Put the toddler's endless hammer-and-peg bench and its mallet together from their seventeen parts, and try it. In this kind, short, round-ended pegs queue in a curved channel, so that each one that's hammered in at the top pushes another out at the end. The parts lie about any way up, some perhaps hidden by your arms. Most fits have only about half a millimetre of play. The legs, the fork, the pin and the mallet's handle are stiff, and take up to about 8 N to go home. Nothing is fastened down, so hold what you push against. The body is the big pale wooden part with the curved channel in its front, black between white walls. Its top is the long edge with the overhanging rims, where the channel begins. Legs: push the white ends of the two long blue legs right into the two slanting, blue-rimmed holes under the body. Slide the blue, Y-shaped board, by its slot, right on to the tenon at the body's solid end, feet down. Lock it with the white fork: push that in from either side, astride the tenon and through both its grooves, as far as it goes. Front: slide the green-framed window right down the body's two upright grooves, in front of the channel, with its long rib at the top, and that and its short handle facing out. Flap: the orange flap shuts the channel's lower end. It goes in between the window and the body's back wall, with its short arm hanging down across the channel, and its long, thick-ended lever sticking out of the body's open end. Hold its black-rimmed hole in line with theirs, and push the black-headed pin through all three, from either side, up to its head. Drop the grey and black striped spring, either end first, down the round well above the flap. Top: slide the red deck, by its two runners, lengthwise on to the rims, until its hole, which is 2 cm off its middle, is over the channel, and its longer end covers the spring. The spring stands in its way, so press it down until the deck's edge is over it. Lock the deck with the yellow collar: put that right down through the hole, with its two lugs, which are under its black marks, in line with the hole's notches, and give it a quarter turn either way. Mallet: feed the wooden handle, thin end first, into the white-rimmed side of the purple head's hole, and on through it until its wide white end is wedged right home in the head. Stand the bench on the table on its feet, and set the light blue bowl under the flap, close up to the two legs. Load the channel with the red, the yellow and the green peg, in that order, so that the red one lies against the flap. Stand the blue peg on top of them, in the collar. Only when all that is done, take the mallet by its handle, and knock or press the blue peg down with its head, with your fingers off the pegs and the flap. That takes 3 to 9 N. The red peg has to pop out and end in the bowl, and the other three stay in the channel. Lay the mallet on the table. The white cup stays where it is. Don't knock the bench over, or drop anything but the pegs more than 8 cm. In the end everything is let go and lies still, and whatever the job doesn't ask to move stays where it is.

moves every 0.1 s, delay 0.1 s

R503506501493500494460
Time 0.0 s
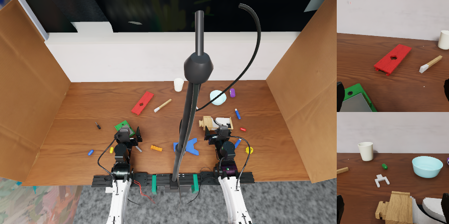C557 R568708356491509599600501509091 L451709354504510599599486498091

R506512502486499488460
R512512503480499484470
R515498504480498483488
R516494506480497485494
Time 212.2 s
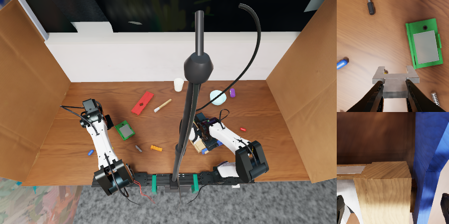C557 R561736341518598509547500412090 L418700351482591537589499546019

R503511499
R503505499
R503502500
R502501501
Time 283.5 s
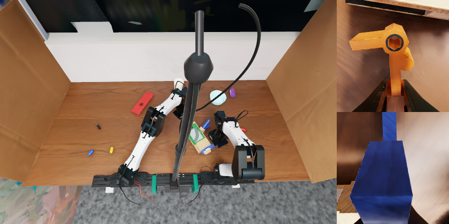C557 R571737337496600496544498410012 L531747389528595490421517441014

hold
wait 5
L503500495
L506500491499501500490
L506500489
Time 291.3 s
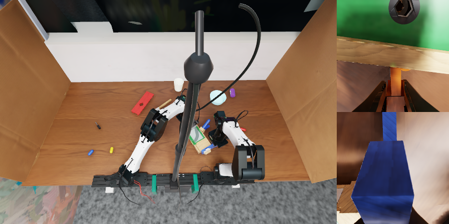C557 R571737337496600496544498410012 L534746383518598506421519441014

L510499485
L510498487
L509498489
L508498492
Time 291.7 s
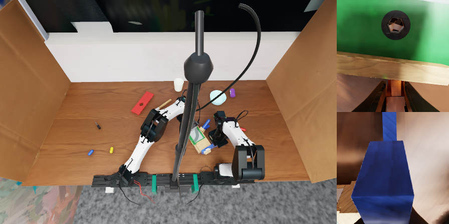C557 R571737337496600496544498410012 L534746381518598506421518441014

L507498493
L507498493
L507498493
L506498494
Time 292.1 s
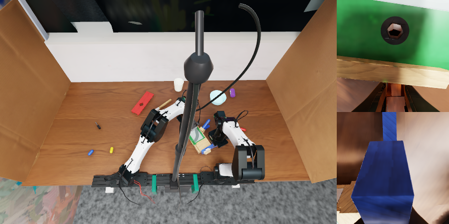C557 R571737337496600496544498410012 L535746380518598505421518442014

L505498496
L503499499
L502499499
L502499499
L502499499
L502499499
L502499499
L502499499
L502499499
L502499499
L502499499
L503499499
L503499499
L503499499
L503499499
L503499499
L503499499
L503499499
L503499499
L503499499
L503499499
L503499499
L502499499
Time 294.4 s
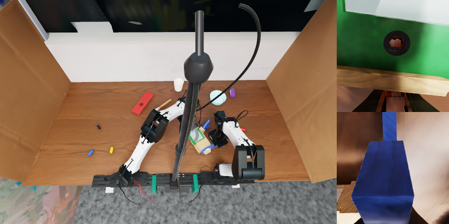C557 R571737337496600496544498410012 L536746380519598506421518442014

L502499499
L502499499
L502499499
L502499499
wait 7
R500500500500500500520 L501501499500500499514
R500500500500500500520 L501501499500500499507
R500500499500500500510 L497503500
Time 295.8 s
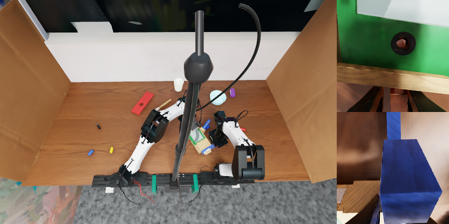C557 R571737337496600496544498410031 L539745379522597504421521442025

L491504503501499503500
L491505504501499503500
L491505504501499503500
L491504504501499503500
R502487498499499500500 L487493504501498503500
R503474498499498500500 L484481505501497503500
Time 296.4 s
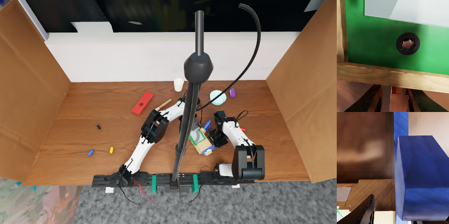C557 R571737336496600495544497410032 L539745378522597504421521442022

R506458507503492499500 L479469509502493502500
R507449517508487499500 L478460516504488501500
R516446526514477498500 L467463532505477498500
R525446530518469496500 L457471545506468497500
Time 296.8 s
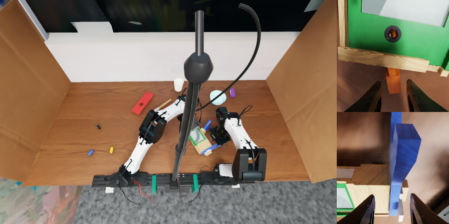C557 R572724338496600496552498415032 L534736378522598504426519436022

R535453531520464492500 L443483551506461496500
R541459529521462488500 L436494550505458497500
R545464524518463484500 L431501543503457497500
R547465523518465481500 L431502539503458497500
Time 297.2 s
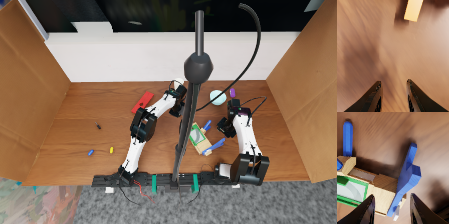C557 R583712347500599515575510435032 L518732392525595518458528414022

R545465519516470479500 L429501534504458496516
R543466514513474479500 L428500532504458495516
R538468510511484482500 L425500527504458495509
R534471508510492485500 L424501524504458494500
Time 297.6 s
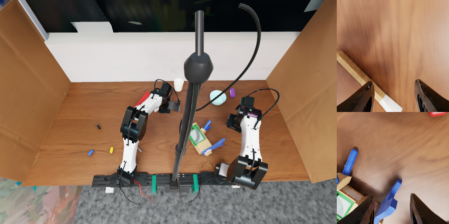C557 R596705353510595531589505455032 L498733402523592532498533406037

R523477504507496489500 L423502518504458494500
R514482503505497492500 L423501515505458494500
R509485502504498494500 L422501509505458493500
R509486503504499495500 L421501506505458493500
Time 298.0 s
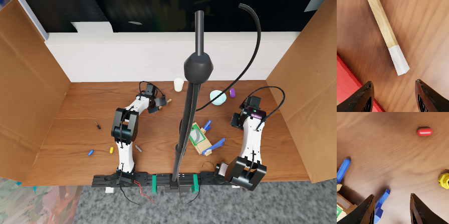C557 R599702353514593534591502459032 L477734406516588545538536415037

R508486502504500496500 L421502501505458492500
R508486502504500496500 L422502498506458492500
R506488502503500497500 L422502491506459492500
R504493501 L423502488507459491500
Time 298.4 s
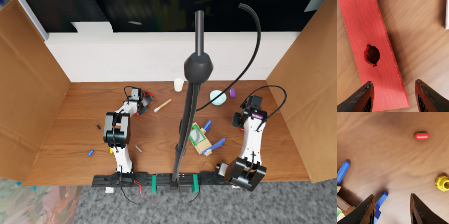C557 R601700354516591537591501459032 L455735405507583555572534440037

R502497501 L424502483508459491500
L426503480508459491500
L428503474508459490500
L429503471509459490500
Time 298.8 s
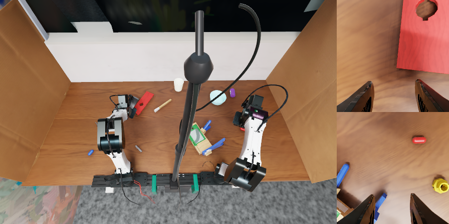C557 R601699354517591538591500459032 L435735400494577564593528475037

L431502466510459490500
L433503463510459490500
L436503459511460490500
L439504457512460490500
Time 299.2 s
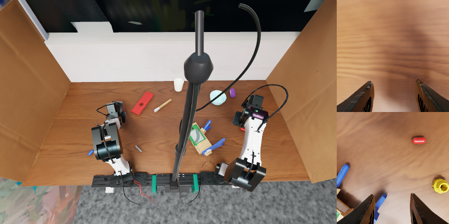C557 R601699354517591538591500459032 L417735389478570568597516515037

L442505453512461490500
L445507451512461491500
L450511453511465493500
L455515456509469495500
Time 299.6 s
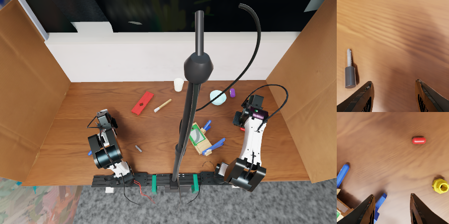C557 R601699354517591538591500459032 L402736377461562568587501550037

L464520473503480498500
L472523490498489500500
L481522496495494501500
L485515496495495501500
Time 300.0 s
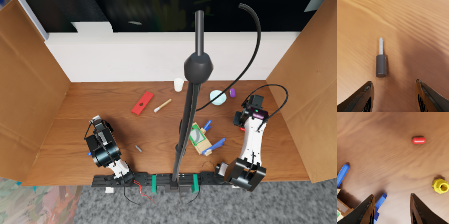C557 R601699354517591538591500459032 L396742372455561565580496560037

L485503497498495503500
L485502498498495503500
L485502497498495503500
L485503497498495503500
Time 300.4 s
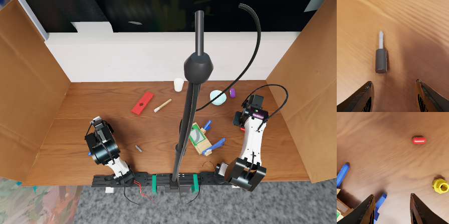C557 R601699354517591538591500459032 L396743372455561564580496560037

L487501498498496503500
L491500498499497503500
L494499499
L497501499
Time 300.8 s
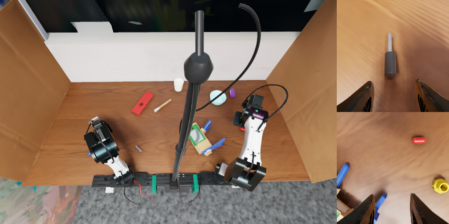C557 R601699354517591538591500459032 L392743371451561562577498563037

hold
hold
hold
hold
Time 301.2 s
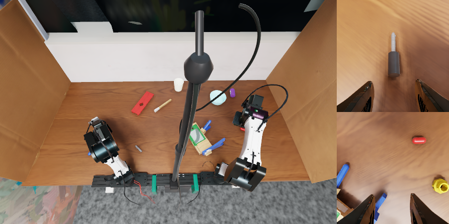C557 R601699354517591538591500459032 L392743371450561562577499564037

L496506505
L492512510
L490518512
L491519511
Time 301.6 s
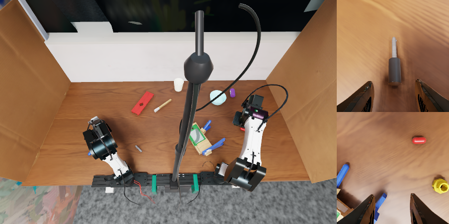C557 R601699354517591538591500459032 L389746374449560562577499564037

L493516510
L495515510
L498510506
L501505503
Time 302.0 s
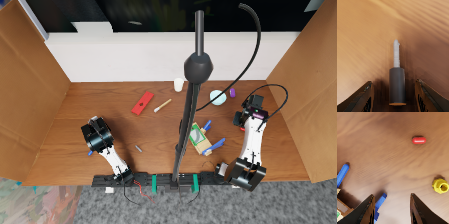C557 R601699354517591538591500459032 L386750377449560562577500564037

L503504500
L503504499
L503504499
L504504499
L503504499
L503504499
L503504499
L503504499
L503503499499501498463
L503503499499501498463
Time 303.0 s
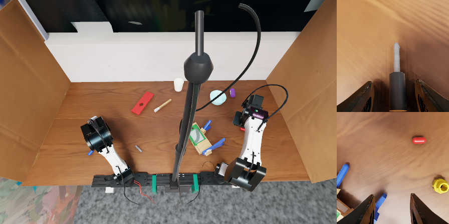C557 R601699354517591538591500459032 L386750377449560562577499564015

L503503499499500498486
L502503499499500499487
L502503499499500499487
L502503498499500499487
L502503499
L502502499
L502502499
L501502499
L501502499
L501502499
L501502499
L501502499
L500502498
L500501498
L501501499
L501501499
hold
R496504504496492495468 L501489499501500499490
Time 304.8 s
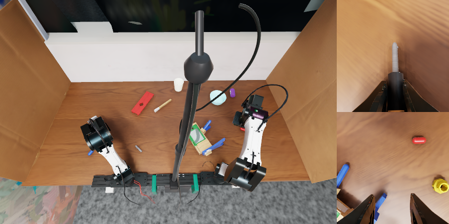C557 R601699354517591538591500459032 L386750378449560562577499564013

R491508509492484490468 L502477500501499498490
R483512515488475486490 L512469512504500493490
R478513518487470483500 L519462526508501489490
R475513519487468482500 L533462546512504484490
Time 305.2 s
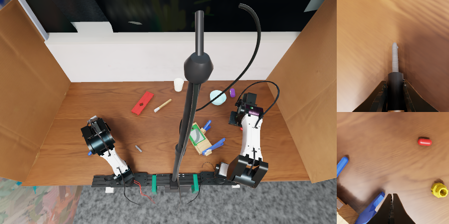C557 R595703358517593532597489479000 L390749376456569558576495564013

R473512519488467481500 L546461559514506480490
R471511519489467480500 L555459563514506478490
R469511518490467480500 L558458563513505478490
R467510517491467480500 L560458558511504478490
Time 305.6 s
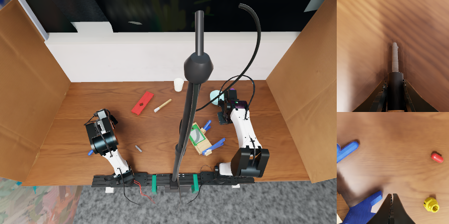C557 R583708364522594526595473518000 L409745390479576561578475558014

R466510515492467480500 L563461554509503477490
R465509514493467480500 L567465545505503477490
R464509512493466479500 L570465541503502477490
R463509509494466479500 L572464535501502478490
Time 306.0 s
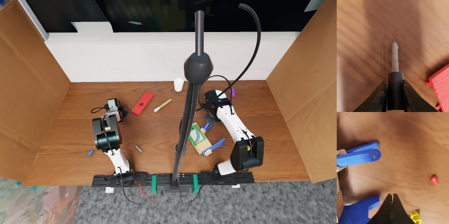C557 R570712367529592526576461553000 L432740401503581558572458555013

R462509507494466479500 L573463531501501478490
R462511504494466479500 L575464524499501478490
R462513501493466479500 L576465519496501479490
R464515498493466479500 L577466513494500480490
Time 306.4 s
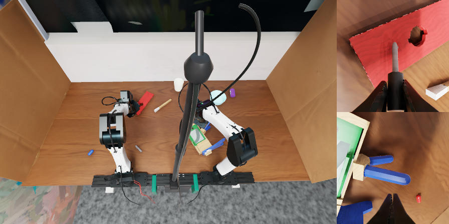C557 R555717368536588531543455578000 L457736404524585548564450558013

R465516495492466479500 L578466510494500480490
R468519491492466479500 L577467503492499481490
R470522488491466478500 L577468498490499482490
R475524484490466477500 L576469492489499483490
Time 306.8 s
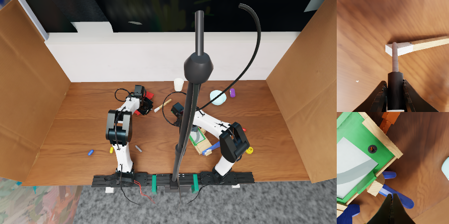C557 R541722365539584537505458590000 L482731400540586531557450565013

R479528480488467475500 L577469489488499484490
R484530477488467474500 L575470482486498486490
R486530476488467474500 L574471479485498487490
R489529475488467474500 L571471474484498488490
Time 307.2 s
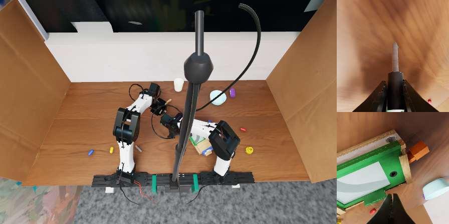C557 R532730359543580542466472590000 L506728391550586511553460575013

R491527476489467474500 L570472471484498489490
R495526478490469475500 L567472466483498491490
R499524481491471476500 L565473462482498493490
R513521492494481483500 L558476463485499495490
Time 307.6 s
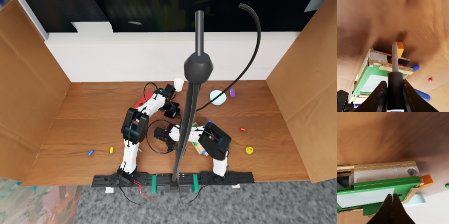C557 R527738352545575548436490576000 L527724376554583489552477582013

R525519502498491489500 L553479466488500496490
R525513504499496492500 L540493480494501496490
R520506502499497493500 L530504493500502496490
R513501500500497495500 L517504503503501496490
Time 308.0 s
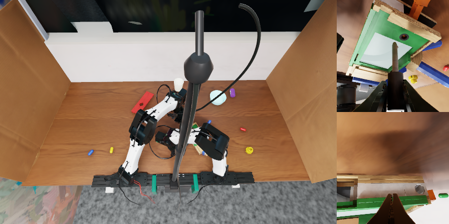C557 R530743352546574549430496572000 L540725364553581476555489583013

R511501498500497495500 L511498508505500496490
R511501498500498496500 L507492508505499496490
R510500499500498496500 L506491507504499496490
R507499499 L506491507504499496490
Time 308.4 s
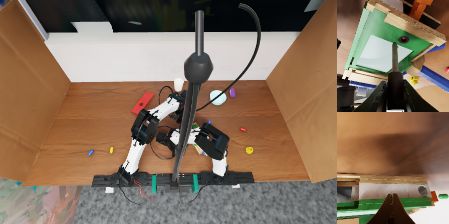C557 R532743352547573549429498570000 L541726365554581476555488583013

R504498501 L506491506504500496490
R502498500 L504492504503500497490
L503493503503500498490
L502493502
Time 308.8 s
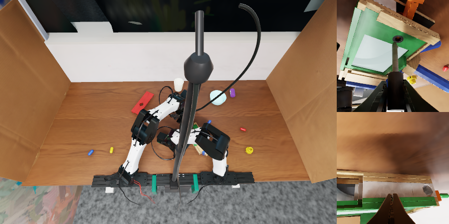C557 R533743352548572550428499570000 L542726366555580478554485583013

L501494501
L500494501
L500494500
L500494500
L500494500
L500495500
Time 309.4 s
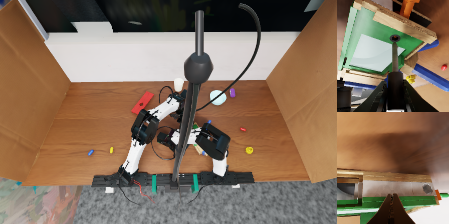C557 R533743352548572550428499570000 L542725367556580479554484583013

L500498500
hold
hold
hold
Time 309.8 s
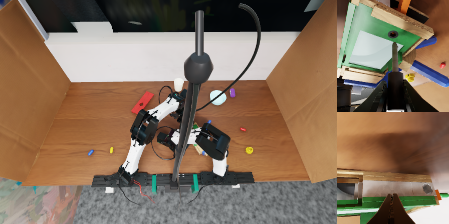C557 R533743352548572550428499570000 L542724367556580479554483583013

hold
R503500502
R505499503500501501500
R507498504
R506498504
R504499502
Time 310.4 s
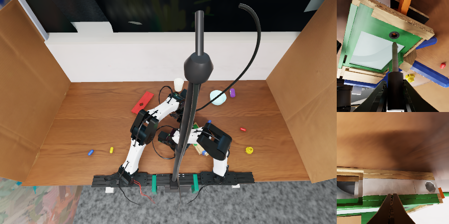C557 R534742353547573550429497571000 L542724367556580479554483583013

R504501501
R503501501
R503501501
R503501501
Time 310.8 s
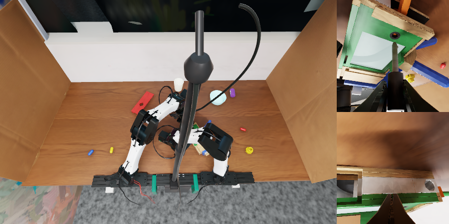C557 R534742353547573550429497570000 L542724367556580480554483582013

R503501501
R503501501
R503501501
R502501500
hold
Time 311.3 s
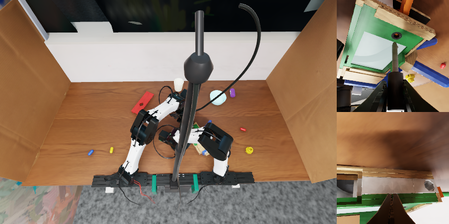C557 R534742353547573550429497570000 L542724367556580480554483582013

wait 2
R500501499501502501500 L496484500
R500501499502503502500 L491468500501501500490
R487498489502505504500 L475464514504498499490
R475494480502506505500 L463463531509495495490
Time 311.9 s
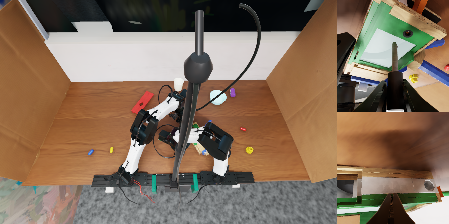C557 R535742353548573550430497572000 L540721365554581477555487583013

R465483482502512511500 L445477542509491496490
R452476490504517519500 L434493540506489499490
R459466503506525526500 L436507529503490501490
R469463510506529529500 L441510524503491501490
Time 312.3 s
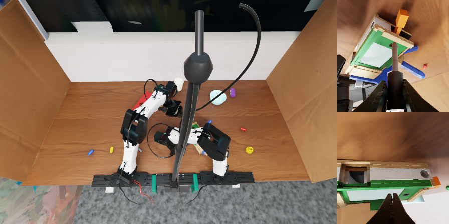C557 R527734350548576545441490580000 L520716377558581490542481589013

R480459514506531530500 L450507518503492501490
R487453517507533531500 L456504515502492500490
R490447517508533532534 L473501509502496500490
R492445517509533532534 L487499505
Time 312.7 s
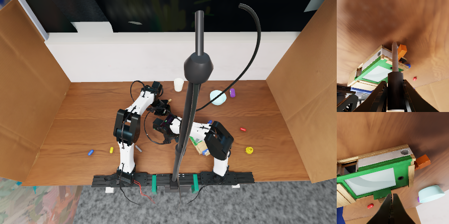C557 R526721355541584535474474593013 L505719382558582497533481593013

R497445515508533532520 L496498503
R500445514508533532500 L497498502
R502448512508534531500 L498498502
R502451512507534531500 L498498502
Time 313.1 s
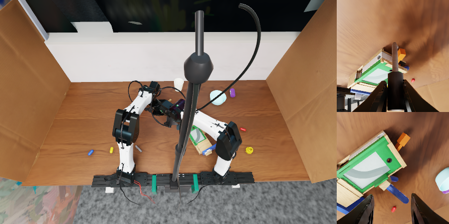C557 R531705362529591530515465592033 L505719382558582497533480592013

R502465515505534529500 L498498501
R502476519504534527500 L498498502
R497509525499530519500 L498498501
R491537531494525513500 L498498501
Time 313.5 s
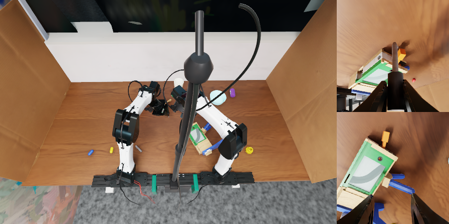C557 R537698368518595526554469578033 L504719382558582497534479592013

R487564529490518507500
R488576523488513503500
R493573510488509501500
R496570505489508500500
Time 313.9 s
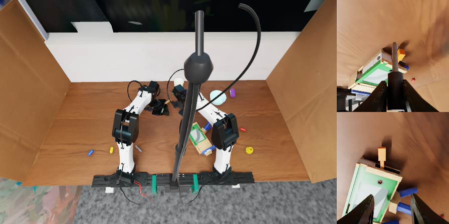C557 R536721378519597514566477571033 L504719383558582498534479592013

R499559501492506501500
R500550499494504501500
R498530498496502502500
R495515498497501502500
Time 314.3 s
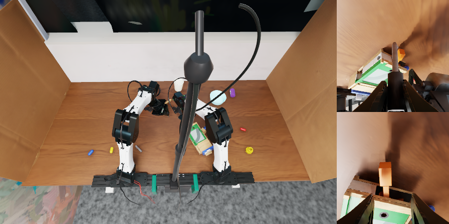C557 R538737379522597507569480569033 L504719383558582498534479592013

R492507499498501502500
R491505499498501503500
R491505499499500503500
R491505499
